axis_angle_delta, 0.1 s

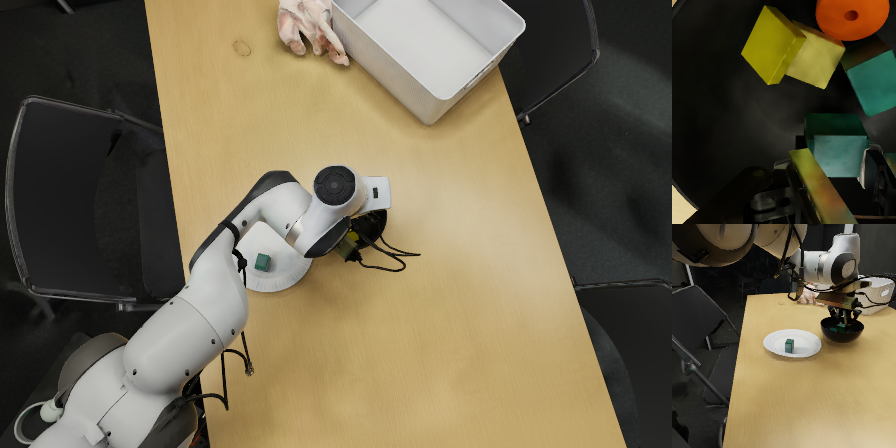R 825 -135 44, 22 -4 -98, 16 99 0, 33. Camera 569 -243 1078, 18 12 -98, 54 -84 0

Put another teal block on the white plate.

position: -1.6 1.1 6.3; rotation: -0.04 0.23 0.97 9.2; gripper: 0.0
